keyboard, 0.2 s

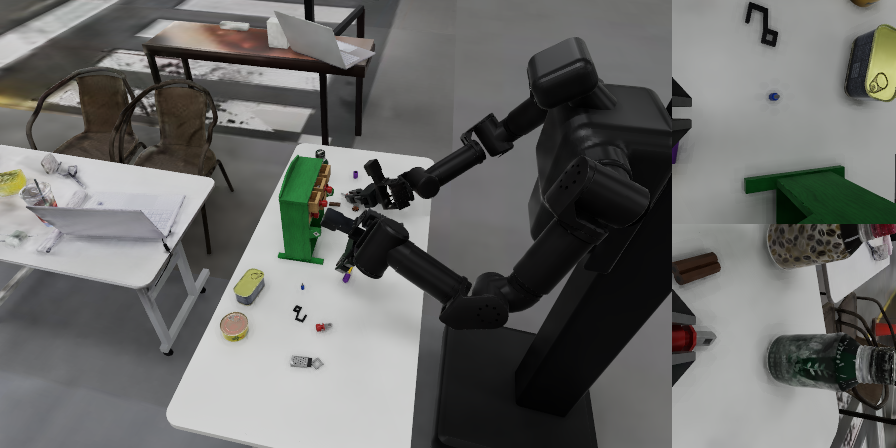R 58 1023 1224, -72 47 51, 57 -1 82, 19. L 19 933 811, -44 89 12, 21 -3 98, 9. Camera 1042, 0 69 73, 100 0 0

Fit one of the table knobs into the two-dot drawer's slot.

R> x19 L> a1 r13 w15 j4 x9
